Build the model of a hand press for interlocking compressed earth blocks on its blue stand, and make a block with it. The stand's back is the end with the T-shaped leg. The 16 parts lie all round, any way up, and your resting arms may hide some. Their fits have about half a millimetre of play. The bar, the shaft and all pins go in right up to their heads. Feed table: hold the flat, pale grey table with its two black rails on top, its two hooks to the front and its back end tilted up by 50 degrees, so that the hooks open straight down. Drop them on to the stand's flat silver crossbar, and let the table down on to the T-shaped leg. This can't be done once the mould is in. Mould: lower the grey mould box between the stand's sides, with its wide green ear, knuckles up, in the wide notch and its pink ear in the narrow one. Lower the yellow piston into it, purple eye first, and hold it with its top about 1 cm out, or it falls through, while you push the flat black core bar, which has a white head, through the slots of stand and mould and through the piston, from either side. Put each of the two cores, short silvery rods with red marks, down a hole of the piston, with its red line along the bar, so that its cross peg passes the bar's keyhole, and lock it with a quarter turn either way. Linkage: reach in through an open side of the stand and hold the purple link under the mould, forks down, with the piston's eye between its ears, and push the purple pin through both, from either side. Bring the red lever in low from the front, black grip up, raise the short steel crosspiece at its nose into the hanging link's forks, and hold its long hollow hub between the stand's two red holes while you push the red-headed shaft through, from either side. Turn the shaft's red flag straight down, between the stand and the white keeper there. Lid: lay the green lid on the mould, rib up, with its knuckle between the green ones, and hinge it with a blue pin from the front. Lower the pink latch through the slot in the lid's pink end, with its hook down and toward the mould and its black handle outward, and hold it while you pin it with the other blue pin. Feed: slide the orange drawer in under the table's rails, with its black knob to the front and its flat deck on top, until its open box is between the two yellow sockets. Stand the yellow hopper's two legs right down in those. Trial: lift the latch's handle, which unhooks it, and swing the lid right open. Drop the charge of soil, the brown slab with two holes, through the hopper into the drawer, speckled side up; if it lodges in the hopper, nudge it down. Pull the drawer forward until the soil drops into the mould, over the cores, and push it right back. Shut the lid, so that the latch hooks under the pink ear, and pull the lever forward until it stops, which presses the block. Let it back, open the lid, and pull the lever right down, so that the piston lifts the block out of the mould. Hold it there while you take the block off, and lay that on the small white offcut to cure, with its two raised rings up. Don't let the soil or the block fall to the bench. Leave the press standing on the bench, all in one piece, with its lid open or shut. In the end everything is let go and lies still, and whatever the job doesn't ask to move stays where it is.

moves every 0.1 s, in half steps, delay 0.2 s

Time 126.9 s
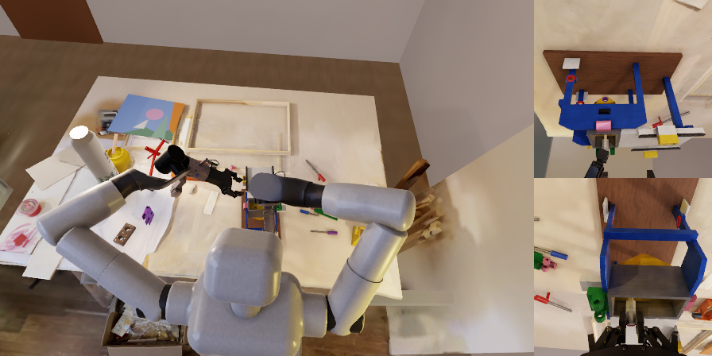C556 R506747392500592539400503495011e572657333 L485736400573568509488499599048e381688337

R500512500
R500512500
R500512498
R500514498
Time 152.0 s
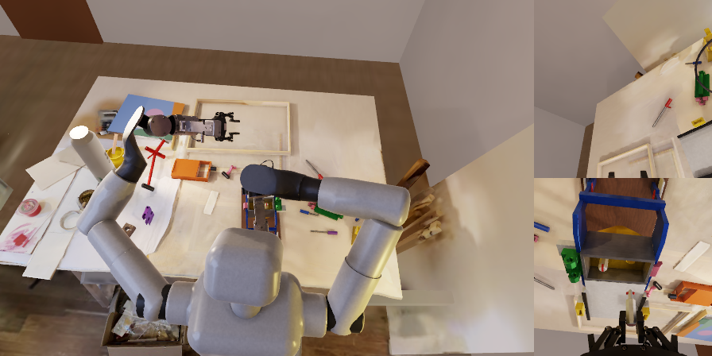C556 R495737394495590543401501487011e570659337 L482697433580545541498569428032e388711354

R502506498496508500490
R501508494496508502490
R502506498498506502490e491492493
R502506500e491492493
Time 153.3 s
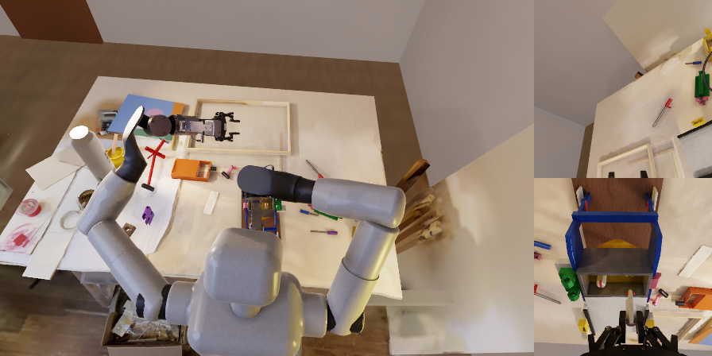C556 R496741393498592540400500495011e566656334 L482697433580545541498569428032e388711354

R500516500
R500518500
R500516500
R500514500
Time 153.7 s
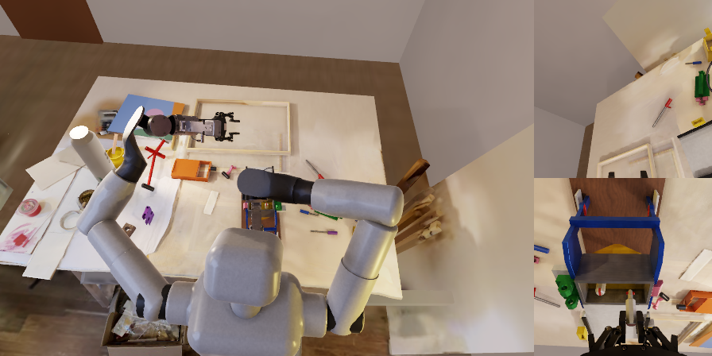C556 R496744393498592540400500495011e566656335 L482697433580545541498569428032e388711354

R500514500
R502512500
R502506500
hold
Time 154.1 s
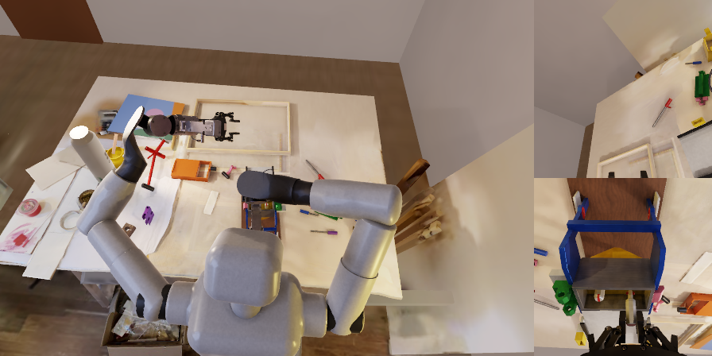C556 R496746393498592540400500495011e565657336 L482697433580545541498569428032e388711354

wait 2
R500504502
R500504502
R500506500
R500508500
R500514500
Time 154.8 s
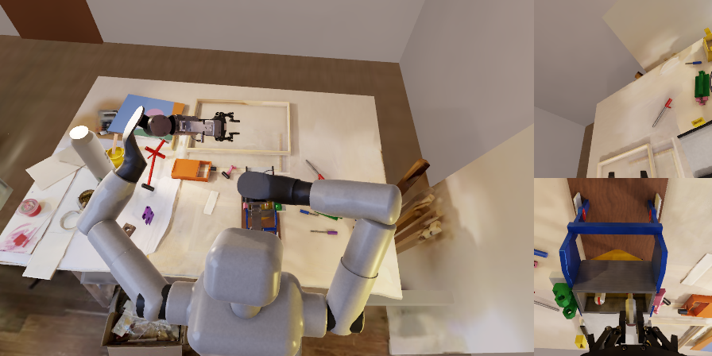C556 R496747393498592540400500495011e565657336 L482697433580545541498569428032e388711354

R500516500
R500514500
R500514500
R500514500
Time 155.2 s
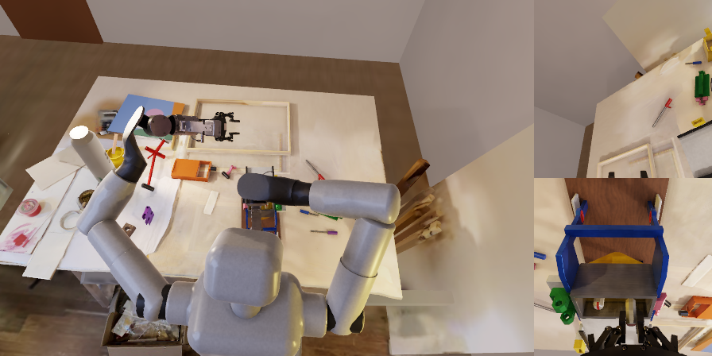C556 R496749393498592540400500495011e565658337 L482697433580545541498569428032e388711354

R500514498
R502516500
R500516502
R500512502
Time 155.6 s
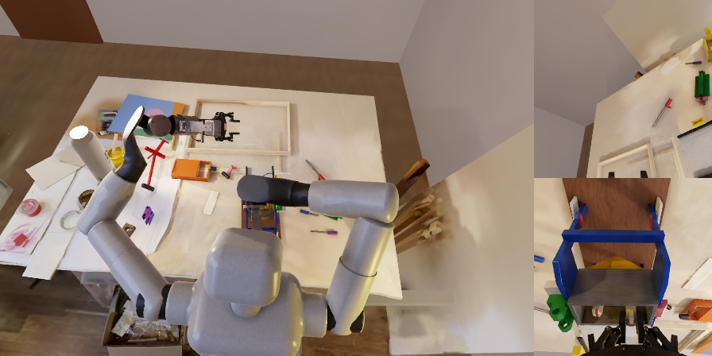C556 R496751393498592540400500495011e564658338 L482697433580545541498569428032e388711354

R500510500
R500510500
R500508502
R500504502
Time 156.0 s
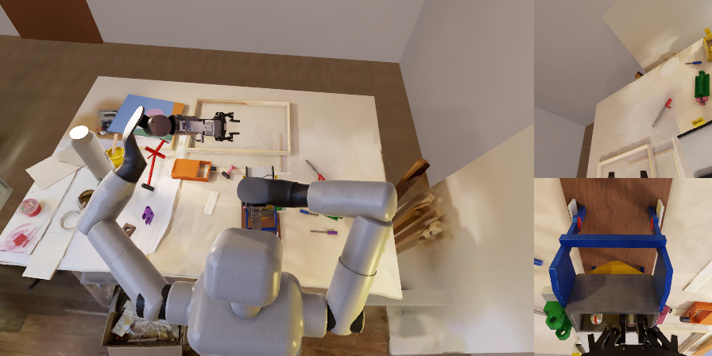C556 R496753393498592540400500495011e564659339 L482697433580545541498569428032e388711354

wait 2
R500502500498496500490
R500502500498490498490
R500502500498482500490
R500500500500476500490
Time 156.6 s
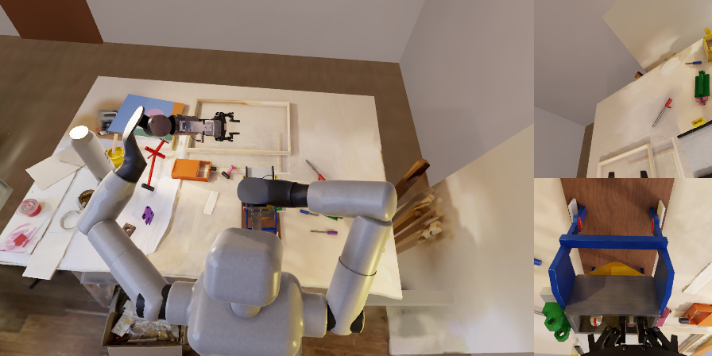C556 R496753393497592539400500492011e564659339 L482697433580545541498569428032e388711354

R500500500500470500490
R500500500500466500490
R500500500498466502490
R500500500498466502490
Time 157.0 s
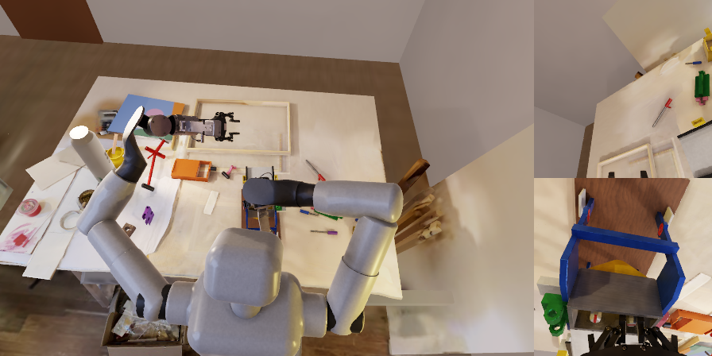C556 R495753393490592538404501473011e568660339 L482697433580545541498569428032e388711354

R500500500500466500490
R500500500500466500490
R500500500500466500490
R500500500498468502490
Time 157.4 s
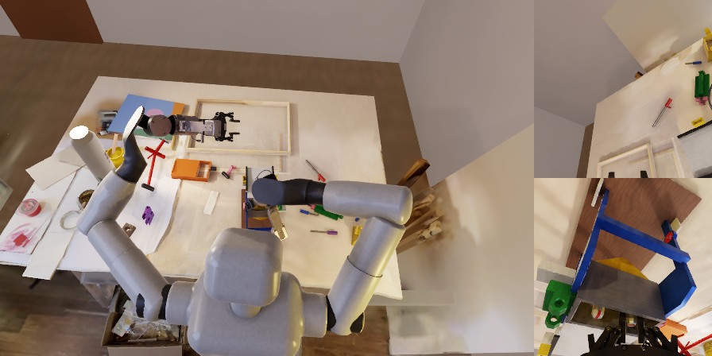C556 R495753392481592534414501449011e575664339 L482697433580545541498569428032e388711354

R498500500498468502490
R498500500498466502490
R498500498500466500490
R498500498498468500490
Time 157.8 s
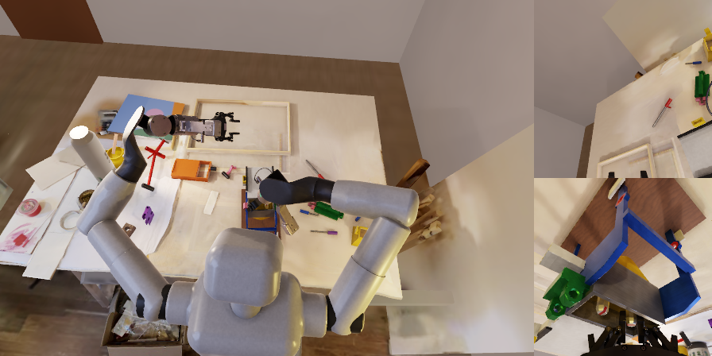C556 R495753392473592528430501429011e581669342 L482697433580545541498569428032e388711354

R498500500498466502490
R498500500498466502490
R498500498498468502490e504508502
R498500498498468502490e494488497
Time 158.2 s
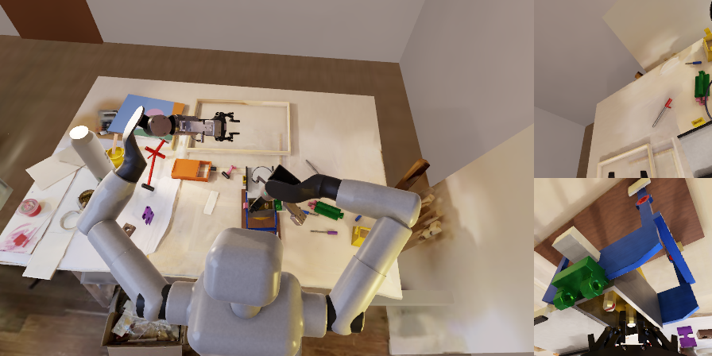C556 R495753392467592520450502413011e585676344 L482697433580545541498569428032e388711354

R500500500500466500490
R500500500500466500490
R498500500500466500490
R498500500500466500490e482484500
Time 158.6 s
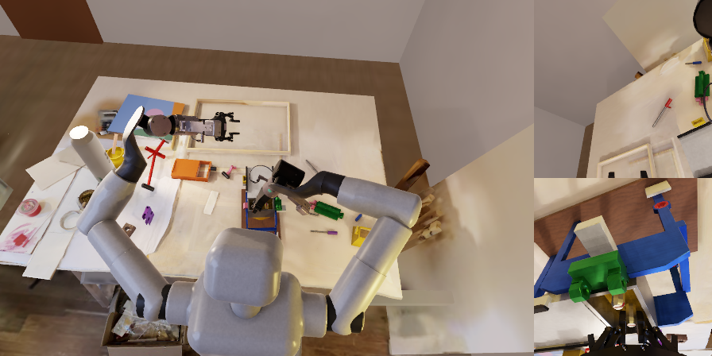C556 R495753391463592511473501404011e585677345 L482697433580545541498569428032e388711354

R500500500500468500490e480482500
R500500500500470500490
R500500500500480500490
R500500500500488498490
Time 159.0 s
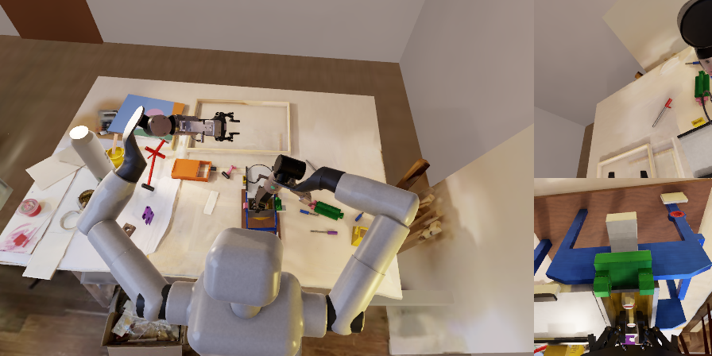C556 R495754391461592502497501400011e583675345 L482697433580545541498569428032e388711354

R500500500500494498490
hold
hold
hold
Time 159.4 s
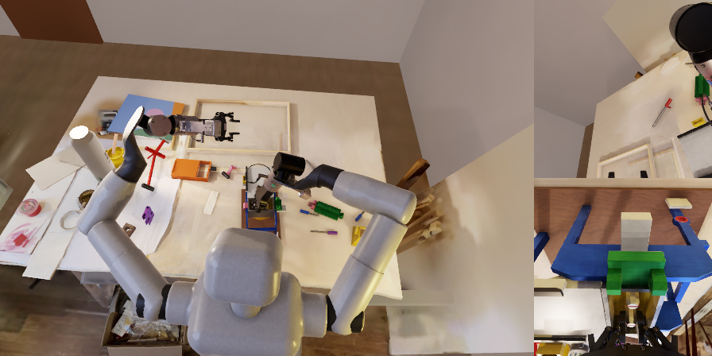C556 R495754391462592498505500400011e581675346 L482697433580545541498569428032e388711354

R500500500500500500514
R500500500500500500511
R500500500500500500509
hold
hold
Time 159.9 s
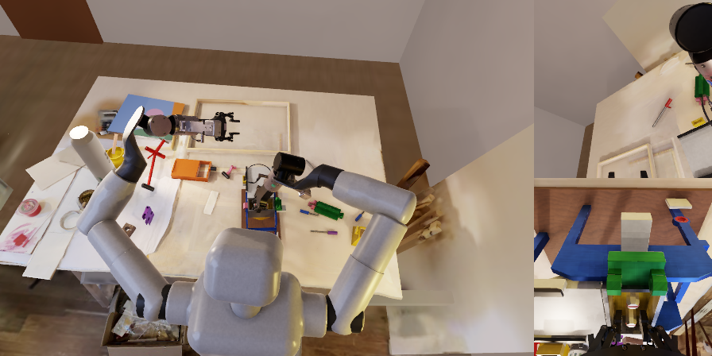C556 R495754391462592498505500400021e581674346 L482697433580545541498569428032e388711354

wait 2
R498494500
R500488500
R502470502
R506456501
R512442503
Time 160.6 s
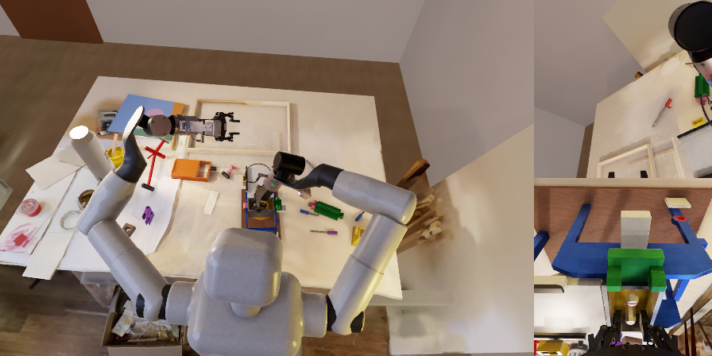C556 R495752391462592498506500400021e581674345 L482697433580545541498569428032e388711354

R518438504
R517450507
R512464505
R506482503
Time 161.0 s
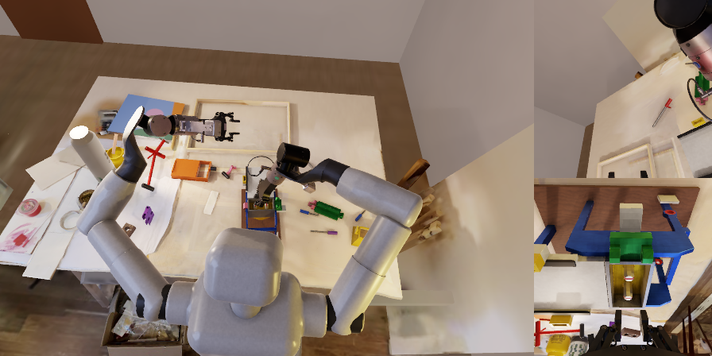C556 R497742391462592498506500400021e582670342 L482697433580545541498569428032e388711354

R502492504
hold
hold
hold
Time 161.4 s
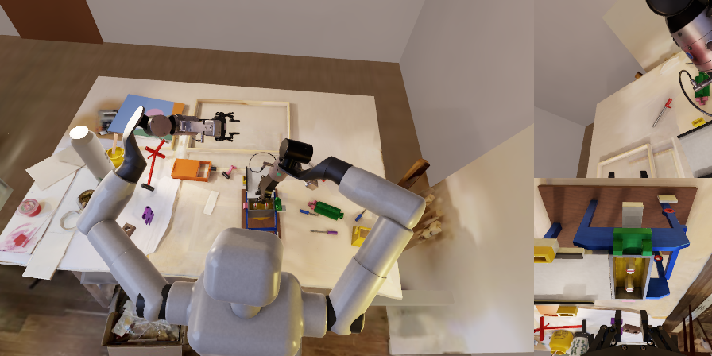C556 R498739391462592498505500400021e582669341 L482697433580545541498569428032e388711353

L496500502500498498500e498500498
L488504505495494492500e489506489
L473512509491488487500e478512478
L455522512484480481500e467518465
L437532516480474476500e457520450
L421544517476468474500e452520438
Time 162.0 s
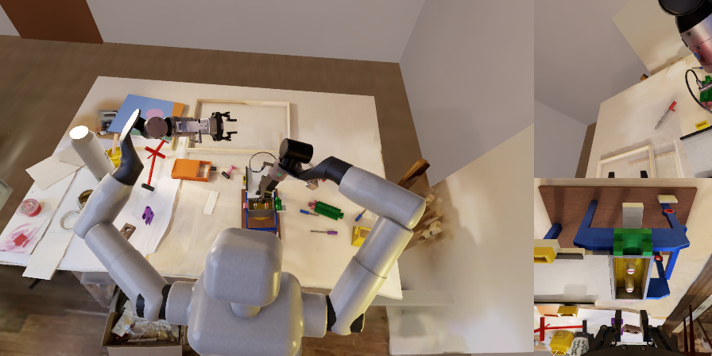C556 R498739391462592498505500400021e582669341 L478697434580540544508566425032e385713350

L403562519472460474500e449520426
L391576514468454475500e450516414
L376594505462450477500e451508406
L367610492458446482500e457500400
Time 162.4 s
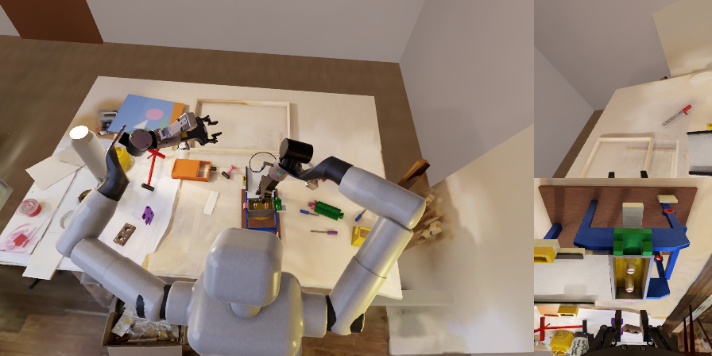C556 R498739391462592498505500400021e582669341 L462705437575533557539547421032e376716337

L359626477457442488500e464492395
L359636457453444494500e472484394
L361642434452446498500e482476395
L366634416452448502500e491470400
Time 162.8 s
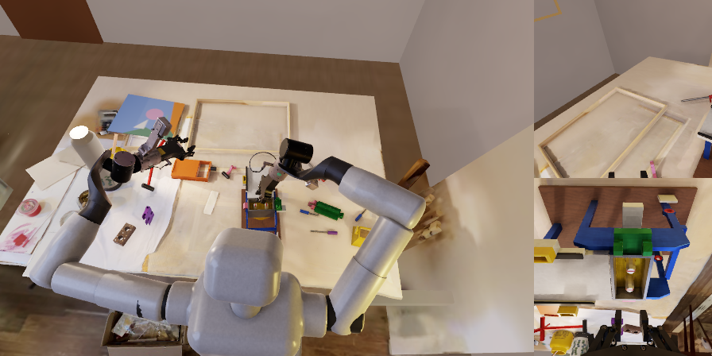C556 R498739391462592498505500400021e582669341 L439722436558540571569522431032e368716320

L378624401454452506500e497462406
L392616389455458510500e505456417
L409602384457464510500e509458427
L426580390463468511500e513462441
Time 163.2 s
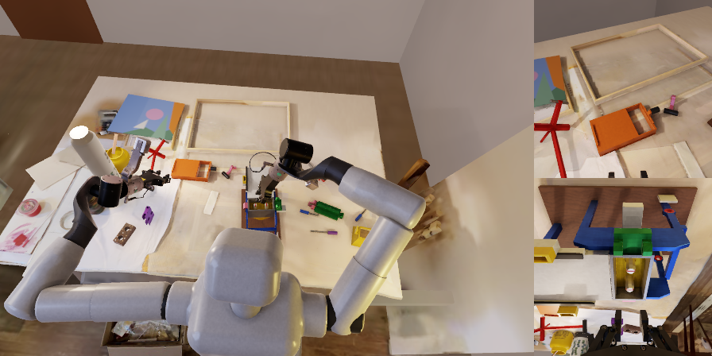C556 R498739391462592498505500400021e582669341 L410752418528567568592501461032e366710298

L443564405469476511500e512466453
L461546425476484506500e511474467
L476526454486490503500e506484481
L490512481494496503500e503494494
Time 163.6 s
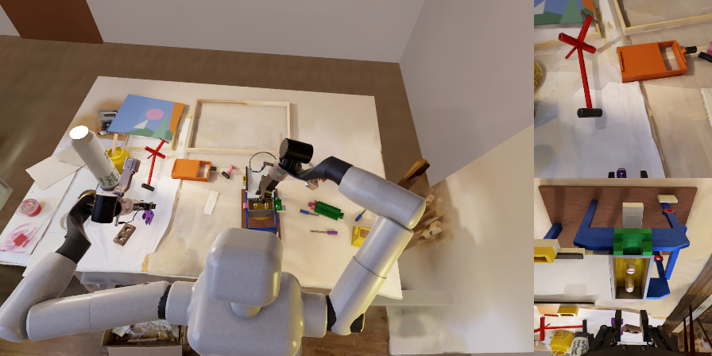C556 R498739391462592498505500400021e582669341 L396766398511583554598500480032e368703287

L499506494
L502504496
hold
hold
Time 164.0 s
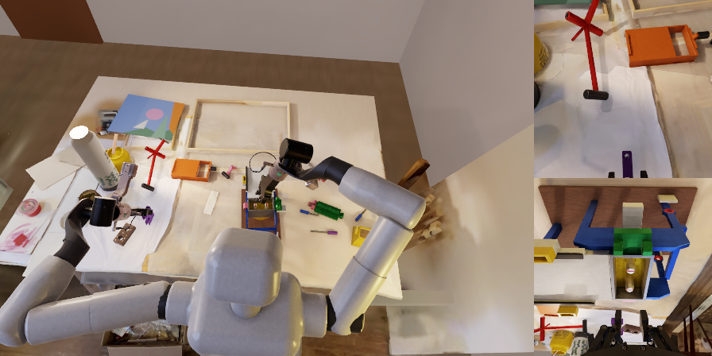C556 R498739391462592498505500400021e582669341 L394768394508586551599501483032e369701285

hold
L500508502
L501514506
L501522512498500502500
L501526516
L504526518
L503526516498498500500
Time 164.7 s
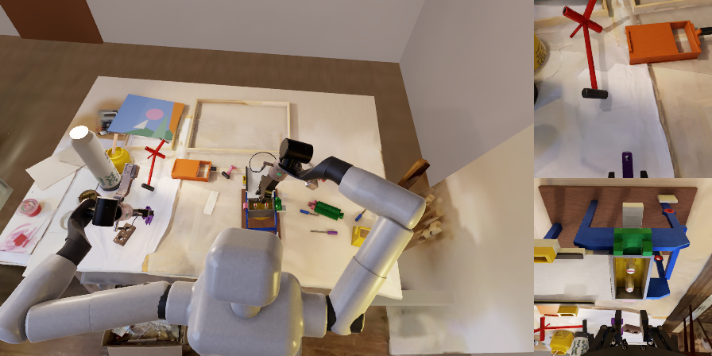C556 R498739391462592498505500400021e582669341 L394771395507586550599502483032e368702287

L501526516
L503526516
L501524514
L501524514
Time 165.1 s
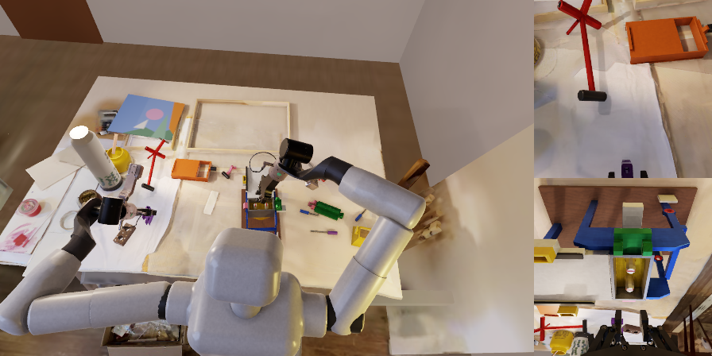C556 R498739391462592498505500400021e582669341 L395776398506587549599502484032e367704291

L501518512500500502493
L501512508500500502493
L500506504500500500494
L498502502
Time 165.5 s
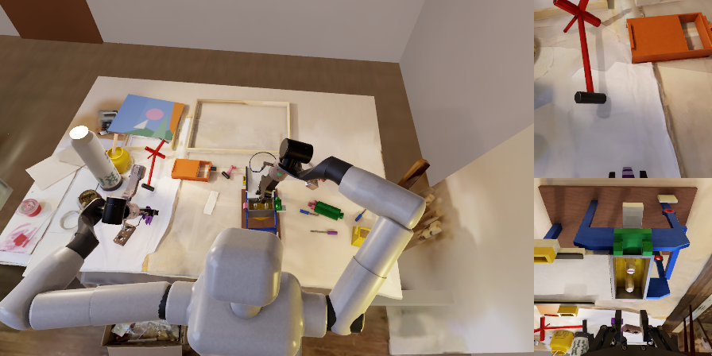C556 R498739391462592498505500400021e582669341 L395780400506587549599502484030e367705294

L498500502500500500481
L500500502502500500482
L500500504502500500489
L500500502500500500493
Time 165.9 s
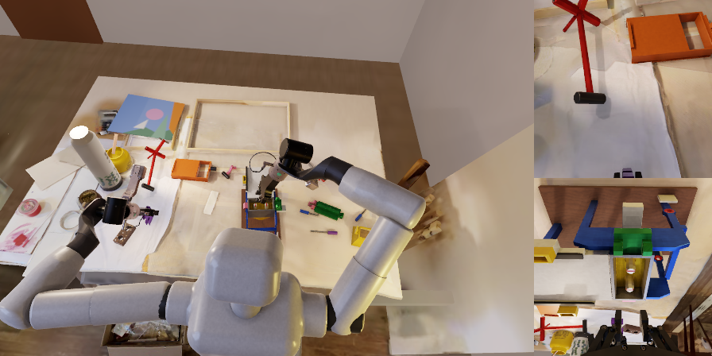C556 R498739391462592498505500400021e582669341 L395780400506587549599502484016e367706295

L500500500500500500493
L500500500500500500493
L500498502
L500494502
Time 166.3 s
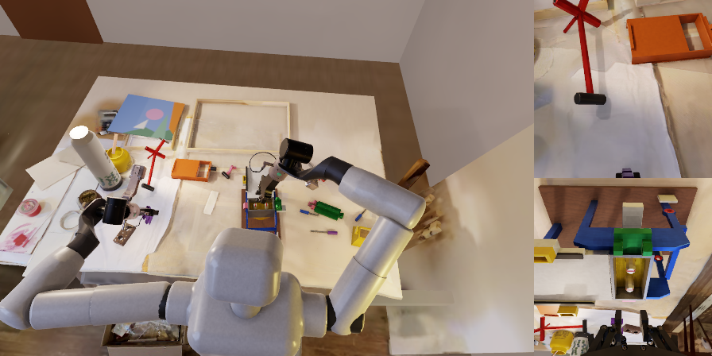C556 R498739391462592498505500400021e582669341 L395780400506587550599502484014e367706295

L500480502
L498466504
L497450506
L498442504
L499450506
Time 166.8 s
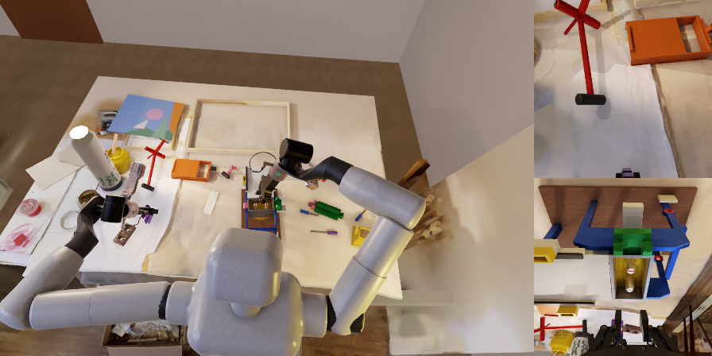C556 R498739391462592498505500400021e582669341 L395777400506587549599502484014e367705294

L499462506
L498480504
L498488504e502490500
L496494502e502490500
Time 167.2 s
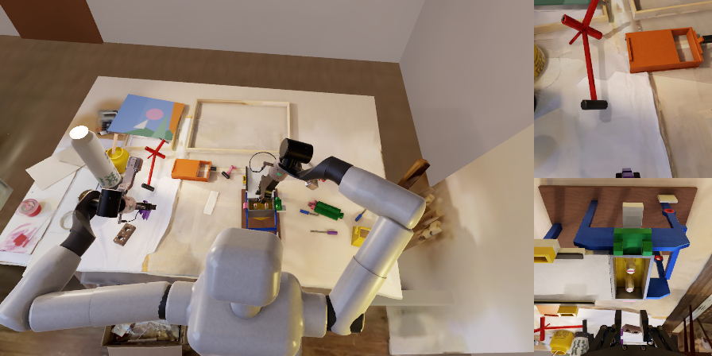C556 R498739391462592498505500400021e582669341 L395770400506587549599502484014e367705293

L498498502
hold
L498496504
L498496504
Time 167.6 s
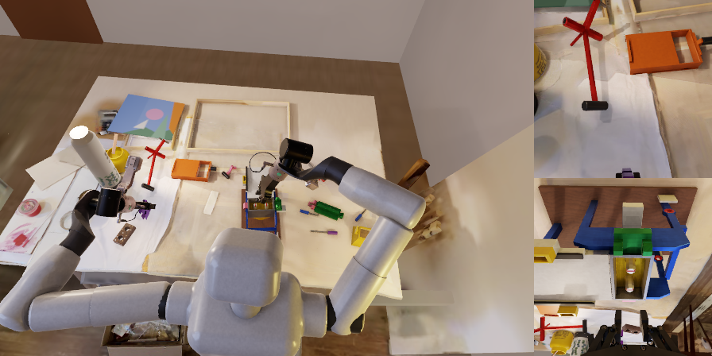C556 R498739391462592498505500400021e582669341 L395768400506587549599502484014e367704293

L498498504
hold
L498498502
L498498502
L498498502
L498498502
L498498502
hold
L505500506e498504504
L522502516503504494490e497510510
L549502532509512485490e496520520
L572502546512518481490e495530531
L597500553516524476490e494536543
L622494557520532474490e497538553
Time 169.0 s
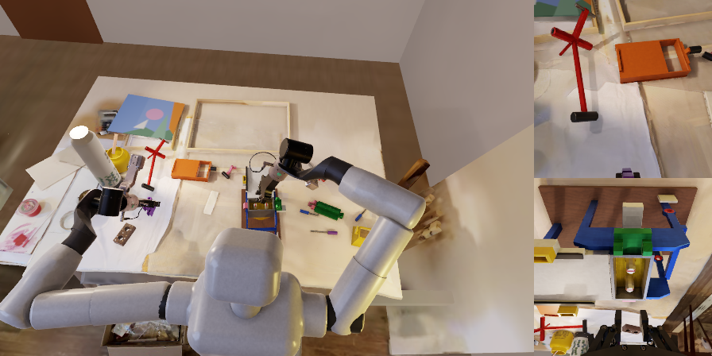C556 R498739391462592498505500400021e582669341 L401769404514584552598497479014e367707296

L642488555522540474490e500534564
L659478548522548476490e505530576
L671474531522556480490e510520583
L676472510523564484490e516510589
